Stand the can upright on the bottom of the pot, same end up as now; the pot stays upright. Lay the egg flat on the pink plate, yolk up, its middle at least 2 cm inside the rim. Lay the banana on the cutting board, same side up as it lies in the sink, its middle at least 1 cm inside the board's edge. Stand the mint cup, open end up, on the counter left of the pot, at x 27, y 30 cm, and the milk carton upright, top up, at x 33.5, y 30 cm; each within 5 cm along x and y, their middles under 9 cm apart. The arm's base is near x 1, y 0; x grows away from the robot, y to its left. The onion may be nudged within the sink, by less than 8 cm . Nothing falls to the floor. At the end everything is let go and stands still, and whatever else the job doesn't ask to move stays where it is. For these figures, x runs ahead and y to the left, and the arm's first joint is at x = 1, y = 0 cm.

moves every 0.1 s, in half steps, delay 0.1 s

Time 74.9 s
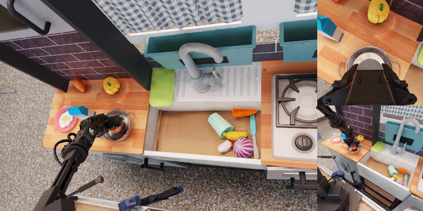C562 R399664297485591538407500464044

R498502504502498501514
R498502504502498501510
R499504502502500501509
R499504502
R503470508
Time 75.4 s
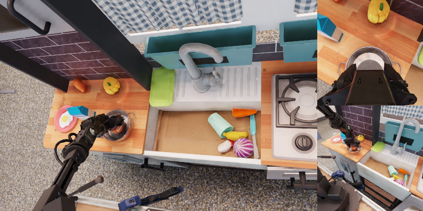C562 R399664297485591539407500464053

R506438514504502502500
R513424509
R513412509
R511444505
R505476507
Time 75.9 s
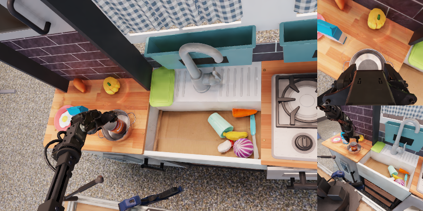C562 R401651297485590540407501463053

R504494502
R502496501
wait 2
R502496501
R501496503
hold
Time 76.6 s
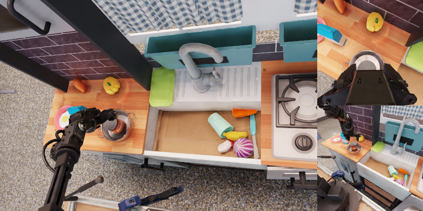C562 R401651298485590540407500463053

hold
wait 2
R515508505496516507500
R530516511493530514500
R542514514495536515500
R543510517496538516500
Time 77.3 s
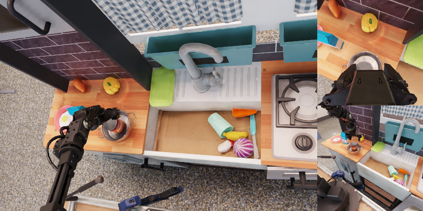C562 R405650299483590540403492477053

R540506518498538517500
R542508514498540517500
R541512512497538514500
R540512509497538514500
R542512505496538516500
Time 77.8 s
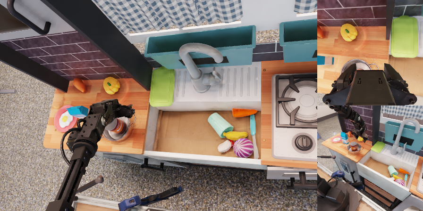C562 R414650303483588544403478508053

R541514503496538516500
R544516502496538516500
R542514501498536517500
R542516496497538514500
R542518496497538514500
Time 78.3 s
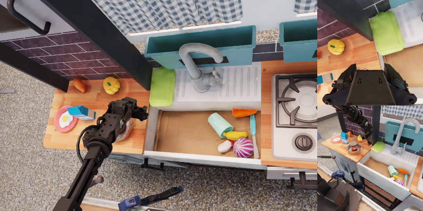C562 R424652303484587547415464538053

R541516494496538516500
R542516492496538516500
R544518488496538516500
R544520488497538514500
R545520486496538513500
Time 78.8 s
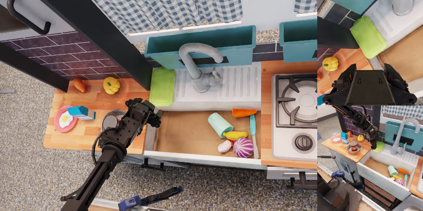C562 R433655301486586550436454561053

R543520486495538515500
R544520484496538516500
R544520484496540516500
R544520484495538515500
R544520484496538513500
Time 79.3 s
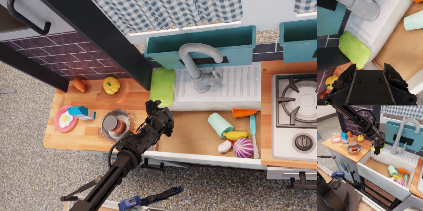C562 R442658299488585552465448578053

R542522483495540515500
R541524485495538515500
R541524485495538515500
R541526485495538515500
R540526482495538515500
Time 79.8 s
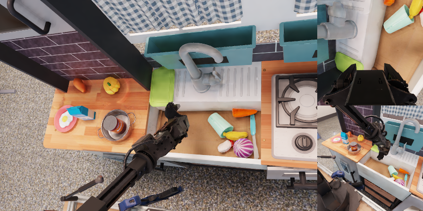C562 R451662296492584553499447585053

R538528483495538515500
R541524489495538515500
R543524495497538514500
R539528493497538514500
R535532488495538515500
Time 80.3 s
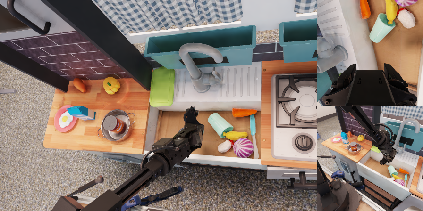C562 R459667294495585553534452581053

R535536488495538515500
R534536490495538515500
R532538489493536514500
R531536491495534515500
R521526493496524509500
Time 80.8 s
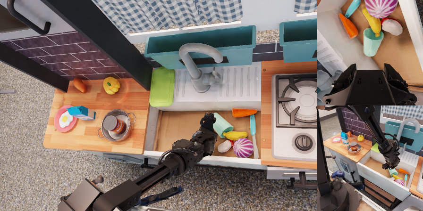C562 R466674292498586552562460568053

R514524498496514504500
R510524503496508503500
R511526501497506501500
R509522500497506501500
R507522499496506500500
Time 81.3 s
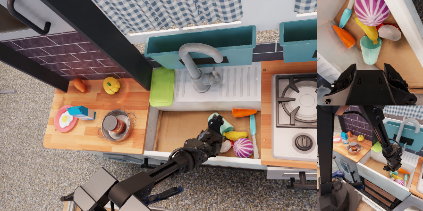C562 R469679293499586552569464562053

R507520499496506500500
R507520499496504500500
R504518500
R503512499
R504508497
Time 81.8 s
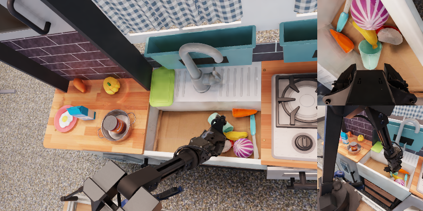C562 R469682294499586551571465561053

R504506497
R503506495
R503506495
R502506496
R501504498
R501504498
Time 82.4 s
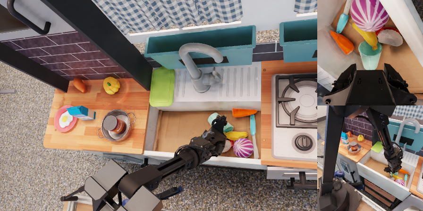C562 R470682293500586550571465561053

hold
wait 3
R497516510
R495534520
R493540519501496503500
R492536516502496505500
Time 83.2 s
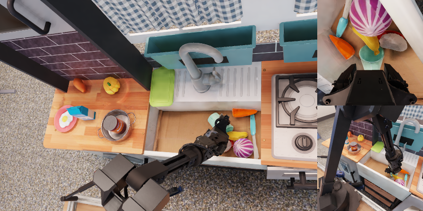C562 R472687295501586550572464560053

R495528515
R497524514
R496514509
R493504505
R493498505502498501460
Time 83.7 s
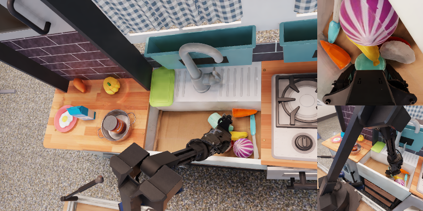C562 R472692297501587549572465560053

R493498505502498501460
R495498506502498501460
R496498504502498501460
R496498503502498501460
R486494502500500500490
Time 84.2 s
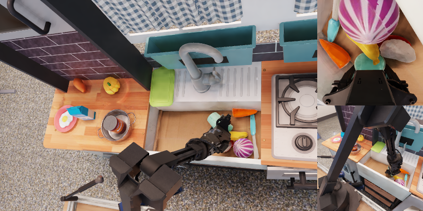C562 R472692297501587550572465560044

R476492499496500498490
R472480502
R473466505
R483454503
R487450498
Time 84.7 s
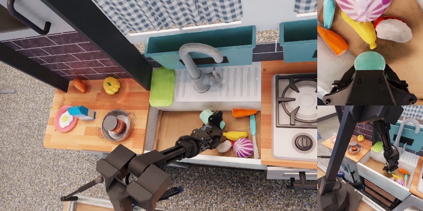C562 R466687299499587550572466560044

R491448496501500498490
R491450496502500501490
R492452494
R495452493
R498468495
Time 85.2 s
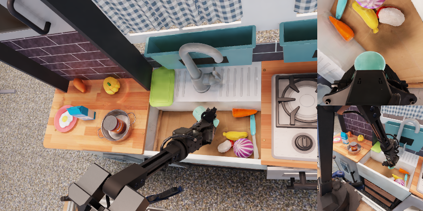C562 R465675298500587549572466560044

R499486497
R496500496
R496500496
R497500496
hold
hold
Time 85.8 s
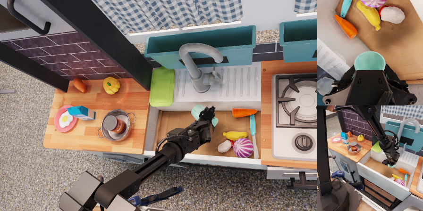C562 R464674298500587550572465560044

hold
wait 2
R488490496496496491490
R477478493493494483490
R468474497495492482490
R470476501499492484490
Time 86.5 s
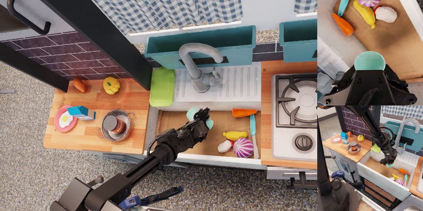C562 R460671296503589545568465564044

R474482498497492487490
R473482496495492488490
R474482498496492489490
R474482498496492489490
R474480498495492487490
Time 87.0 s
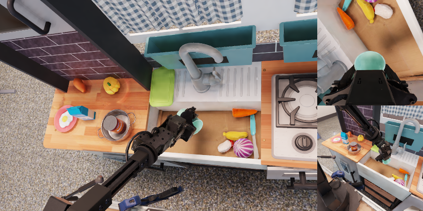C562 R455667295511590541561461569044

R468478497495490487490
R457468501495488482490
R451460505495486478490
R438458503494482477490
R429462498492482476490
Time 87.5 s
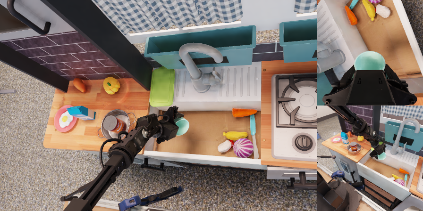C562 R445660293524591534548459577044

R442470500494484481490
R437476500492482480490
R432478497487484476490
R437482500491484482490
R435484501493482483490
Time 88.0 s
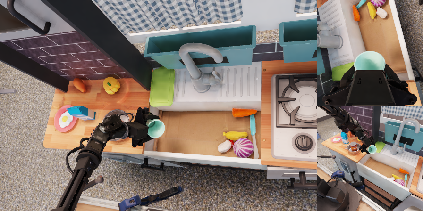C562 R431654291537588529530459586044

R432484497491484478490
R433488500492484480490
R431492499490484479490
R428490497489484477490
R432494497491484482490
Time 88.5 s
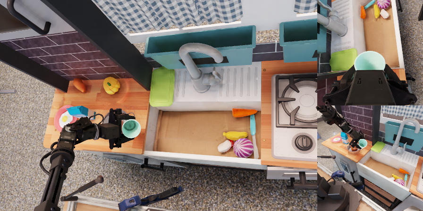C562 R417650290551582526514463592044

R431494499489484481490
R428492497487484476490
R436496499489484481490
R435498497487482480490
R430496497486484475490
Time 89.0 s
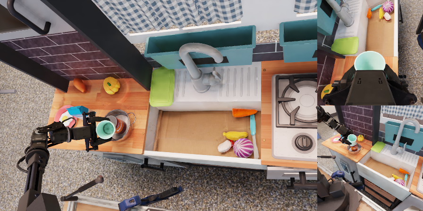C562 R403647289562575524499470595044

R434498498490484479490
R429506498488482479490
R428508502486482475490
R438512503489486481490
R439520506487486480490
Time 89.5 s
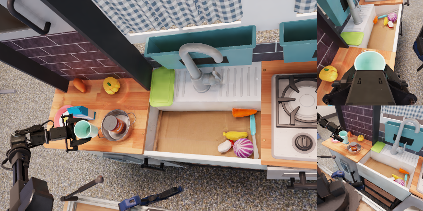C562 R387647289573564525483481597044

R433524509486484475490
R442526509489488481490
R445538506489488481490
R445544511488488479490
R454546508490490484490
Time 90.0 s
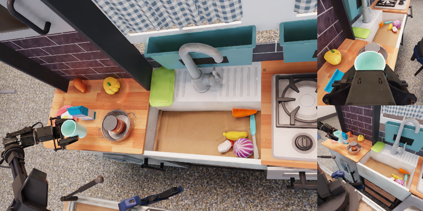C562 R374652292581552527472495596044

R468560502495492493490
R479568501
R487554503497498501490
R493542501
R493536501
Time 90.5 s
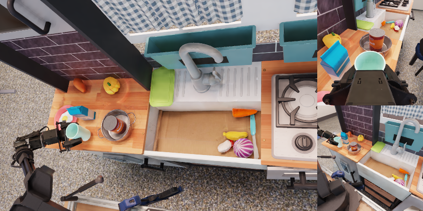C562 R370663292584548527469500595044

R495526502
R495516502
R495508502500498504514
R495506502500498504510
R496508500498498504509
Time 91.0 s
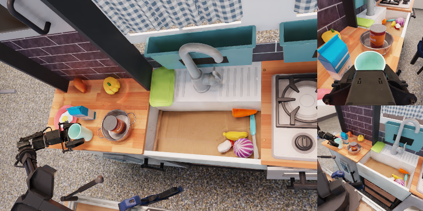C562 R370666293584548527469500595052

R496508500
R481494493
R470480485496500498500
R465454485499498497500
R468434488503498499500
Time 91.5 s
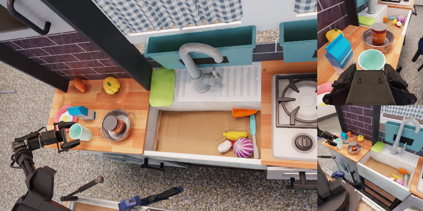C562 R365662291582550528468499595053

R479422492
R488416496
R496446498
R498476499
R501492498
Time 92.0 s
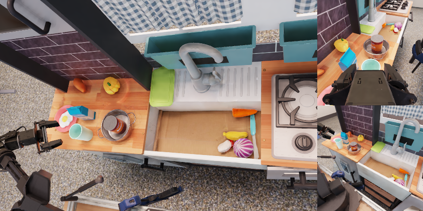C562 R362650290582550529468498595053

R501496498
R501496498
R501496498
hold
hold
hold
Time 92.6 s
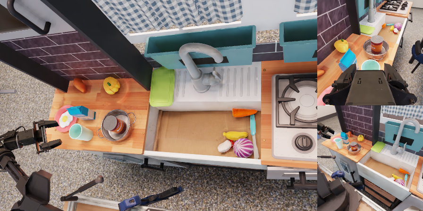C562 R362649290582550528468498595053

hold
R530500504496504507468
R558502509495508515468
R547498510496508513480
R553490511497510514500
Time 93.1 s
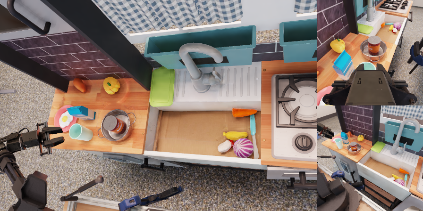C562 R367648289581553526469500595021

R567494509497510519500
R560490505498508517500
R562488506497510519500
R568492503496512522500
R572492503496512521500
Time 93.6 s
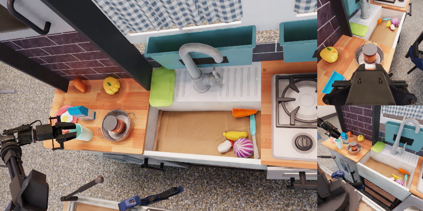C562 R381647290574565520474500597021

R575494506498512521500
R579500503496512522500
R577502502494512521500
R577506502496512522500
R577510502496512522500
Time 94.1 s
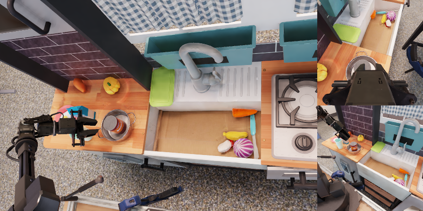C562 R399647291563577512482499598021

R573510501496512521500
R572514503496512522500
R575520502496512522500
R574520503496514521500
R573520501496514521500
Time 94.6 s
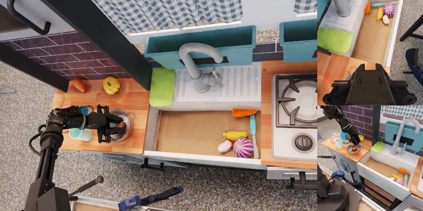C562 R416651291550587504488502599021

R573520501497512523500
R573518501498514521500
R573522501496516521500
R573524501496514521500
R574526499495514520500
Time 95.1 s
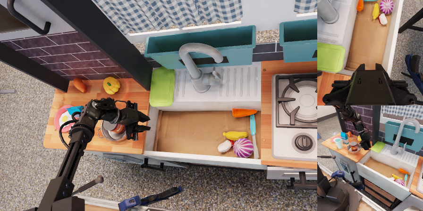C562 R432656292534594497493505600021

R575524502496516521500
R577522507499516520500
R573520510502516519500
R572524503496514521500
R575524502496514521500
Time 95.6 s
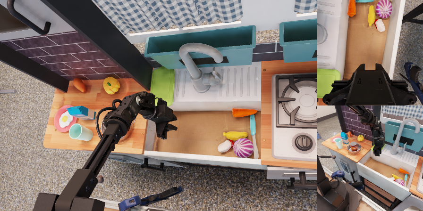C562 R449661292517598491499509600021

R572526498495516520500
R569532496495516520500
R569540496496516521500
R565542494496516521500
R560546492496516521500
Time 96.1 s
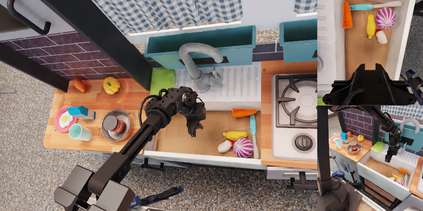C562 R464668293499599488505512599021

R552550490495514520500
R545548491496512518500
R533536492496510512500
R516532490498508508500
R504530491500506504500
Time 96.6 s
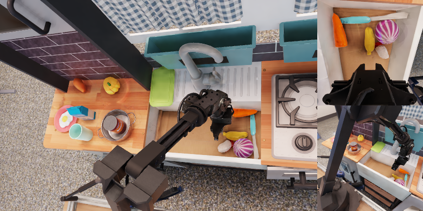C562 R473678291487598484509517598021

R501528494
R501524494
R503522495501504503500
R503520495
R503520495
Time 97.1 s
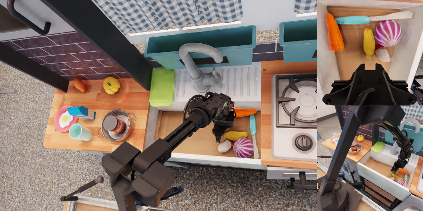C562 R473682290485598483509518598021

R502518496
R502518496
R502514496
R502508496
R501504498
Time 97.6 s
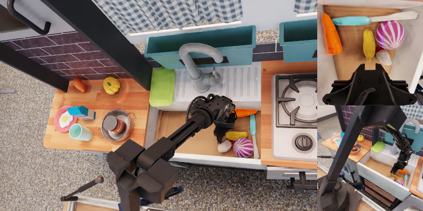C562 R473685290485598483509518598021

R502504496
R502504496
hold
hold
hold
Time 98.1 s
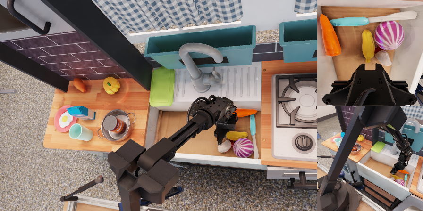C562 R473685290485598484510517598021

hold
R496514504
R490526506503498499500
R489530504
R490526502
R494522499
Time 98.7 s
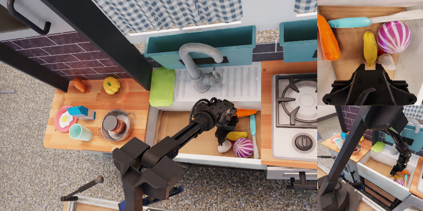C562 R473690290485598486512516598021

R495518497
R496510500
R496504500
R497502501500498500479
R497502501500498500479
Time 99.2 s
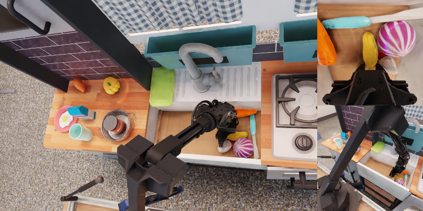C562 R473692289485598486512516598009

R497500501500498500492
R497500501500498500494
R497500501500498500495
R497500501500498500495
R492484503500500500495
R484468505497502501495
R486452502
R495438502498498499495
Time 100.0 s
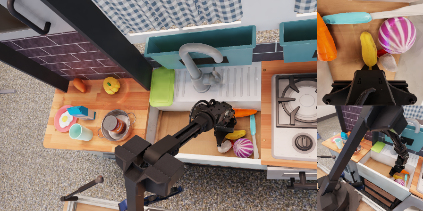C562 R471689290485598485510517598006

R495416502
R488404501
R491434504
R496474503
R501494498
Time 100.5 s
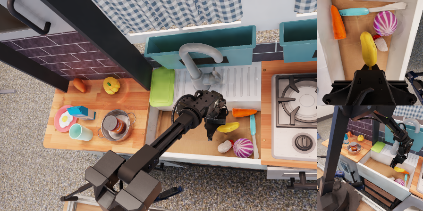C562 R469673291486598488510514599006

R502496496
R500496496
R500496496
hold
hold
